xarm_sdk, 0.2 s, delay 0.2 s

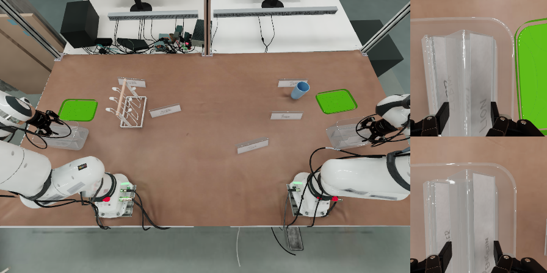R 264 -860 86, 0 0 -100, -99 -15 0, 60. L 320 884 91, 0 0 -100, 99 -14 0, 60. Camera -53 22 936, 35 1 -94, -1 -100 -1
right.set_servo_cartesian([264.1, -859.6, 86.2, 179.9, 0.1, -81.6])
right.set_gripper_position(578)
left.set_servo_cartesian([320.3, 884.3, 91.0, 179.9, 0.0, 81.7])
left.set_gripper_position(577)

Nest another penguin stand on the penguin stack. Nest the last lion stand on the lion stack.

right.set_servo_cartesian([264.2, -857.3, 87.1, 180.1, 0.4, -81.7])
right.set_gripper_position(196)
left.set_servo_cartesian([322.3, 885.0, 89.6, 179.9, 0.0, 81.7])
left.set_gripper_position(187)
